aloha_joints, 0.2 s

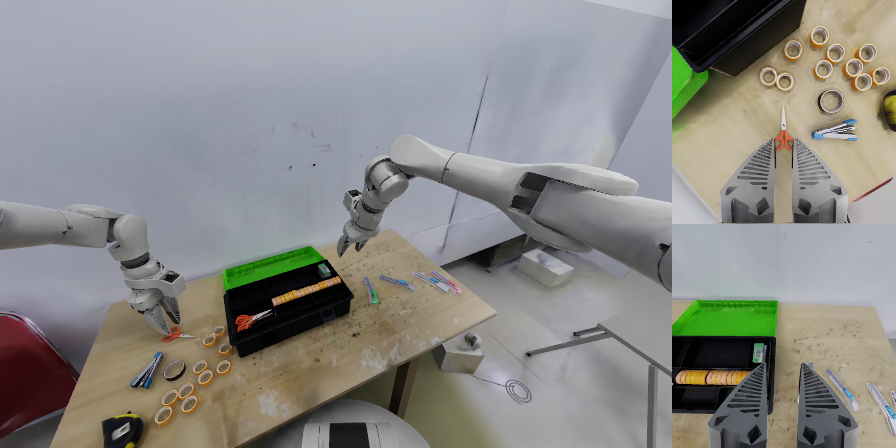R joints 8 -24 -76 -68 109 -62 -37, 537 -19 191, 41 20 -89, 44 -90 0, 57. L joints -21 57 132 -52 -16 -19 -57, 365 516 50, 0 0 -100, -99 17 0, 30. Base. Camera -120 26 672, 87 0 -50, -1 -100 -1
[-0.364, 1.001, 2.295, -0.916, -0.281, -0.339, -1.000, 0.25, 0.134, -0.413, -1.329, -1.194, 1.901, -1.080, -0.651, 0.48, 0.000, 0.000, 0.000]

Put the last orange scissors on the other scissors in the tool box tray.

[-0.344, 0.986, 2.294, -0.927, -0.281, -0.306, -0.979, 0.26, 0.134, -0.413, -1.329, -1.194, 1.901, -1.080, -0.651, 0.49, 0.000, 0.000, 0.000]
